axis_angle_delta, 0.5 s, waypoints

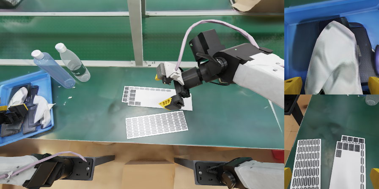R 265 -55 182, -9 79 -61, 99 11 -1, 93. L 238 608 35, 79 9 -61, 13 -99 2, 79. Camera 70 -4 579, 41 3 -91, 3 -100 -2

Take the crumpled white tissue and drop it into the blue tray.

right position: 0.0 0.0 0.0; rotation: -0.36 -0.51 -0.79 0.1; gripper: 9.4
left position: -1.8 -0.7 7.3; rotation: 0.67 -0.50 -0.55 0.2; gripper: 8.0
